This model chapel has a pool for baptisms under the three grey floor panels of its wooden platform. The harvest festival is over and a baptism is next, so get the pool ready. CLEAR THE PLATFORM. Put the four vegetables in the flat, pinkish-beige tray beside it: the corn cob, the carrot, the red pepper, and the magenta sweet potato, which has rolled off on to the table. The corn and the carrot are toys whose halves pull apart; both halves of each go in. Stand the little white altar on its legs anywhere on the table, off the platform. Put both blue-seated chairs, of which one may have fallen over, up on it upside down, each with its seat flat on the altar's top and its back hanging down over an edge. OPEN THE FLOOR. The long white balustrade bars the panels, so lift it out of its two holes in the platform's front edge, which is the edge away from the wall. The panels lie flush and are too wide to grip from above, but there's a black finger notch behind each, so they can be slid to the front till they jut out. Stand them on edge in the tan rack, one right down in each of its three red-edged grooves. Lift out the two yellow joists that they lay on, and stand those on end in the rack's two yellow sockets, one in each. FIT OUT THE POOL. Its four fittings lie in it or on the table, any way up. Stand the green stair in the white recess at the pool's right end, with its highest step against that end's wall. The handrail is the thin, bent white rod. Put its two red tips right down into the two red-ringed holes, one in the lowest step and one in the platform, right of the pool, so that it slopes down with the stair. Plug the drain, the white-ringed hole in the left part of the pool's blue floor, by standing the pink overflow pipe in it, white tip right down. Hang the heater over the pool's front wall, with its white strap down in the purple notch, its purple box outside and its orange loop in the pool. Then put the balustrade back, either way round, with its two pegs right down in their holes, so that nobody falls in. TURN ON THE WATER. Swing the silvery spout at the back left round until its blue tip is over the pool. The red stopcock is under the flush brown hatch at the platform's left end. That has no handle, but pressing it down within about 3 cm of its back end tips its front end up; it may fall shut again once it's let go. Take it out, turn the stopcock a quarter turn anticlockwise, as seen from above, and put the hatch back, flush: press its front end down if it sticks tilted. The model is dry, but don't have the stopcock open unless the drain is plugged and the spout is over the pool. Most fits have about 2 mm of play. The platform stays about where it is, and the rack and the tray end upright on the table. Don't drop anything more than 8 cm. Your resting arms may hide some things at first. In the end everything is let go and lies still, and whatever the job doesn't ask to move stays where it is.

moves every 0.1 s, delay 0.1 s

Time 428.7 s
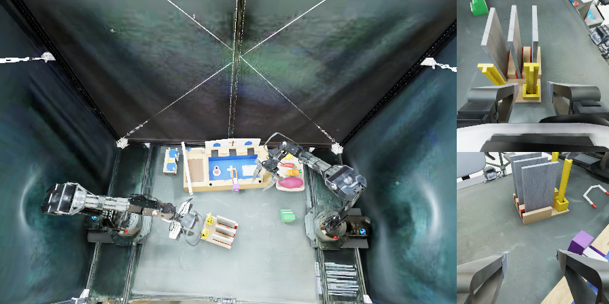C565 R543773332450553431579495439053 L478774287567570475533502594038

R533497480500484500507
R527497484500487500500
R528498482500486500500
R533499479500484500500
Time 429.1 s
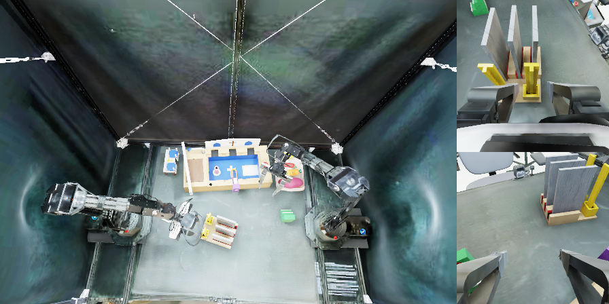C565 R553773325462552424588495453059 L478774287567570475533502594038

R528498483500487500500
R529498482500486500506
R532499479500484500506
R527499483500486500500
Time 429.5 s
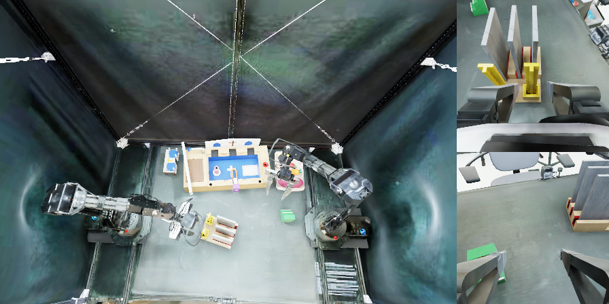C565 R563772319476552418595496470063 L478774287567570475533502594038

R528500481500485499500
R532501477500483499500
R527501480500486499500
R524508483499487499500
